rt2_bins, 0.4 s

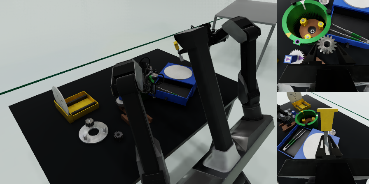R 418 -294 213, 64 65 -42, 71 -70 0, 10. L 368 19 118, 44 -61 -66, -81 -59 0, 50. Camera -218 593 694, 61 -53 -59, -66 -75 0

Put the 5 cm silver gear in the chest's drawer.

0 128 128 128 128 128 128 255 134 92 131 128 129 138 229
